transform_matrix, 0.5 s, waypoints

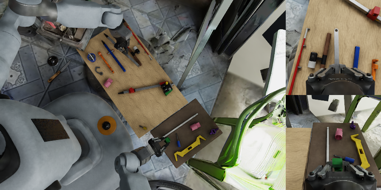R 398 -239 228, 73 -10 -68, -7 -100 7, 24. L 497 278 204, -1 -26 -97, -98 -18 6, 12. Camera 279 -181 1424, 13 17 -98, 81 -58 0
right matrix: 0.683 -0.066 0.728 0.398 0.005 -0.995 -0.095 -0.239 0.731 0.069 -0.679 0.228; gripper: 0.024
left matrix: 0.193 -0.981 -0.007 0.497 -0.948 -0.184 -0.260 0.278 0.254 0.057 -0.966 0.204; gripper: 0.012

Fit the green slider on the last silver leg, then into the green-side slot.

right matrix: 0.494 0.435 0.753 0.376 0.460 -0.865 0.198 -0.098 0.738 0.249 -0.628 0.261; gripper: 0.000
left matrix: 0.635 -0.734 0.242 0.505 -0.642 -0.675 -0.363 0.214 0.430 0.075 -0.900 0.232; gripper: 0.000
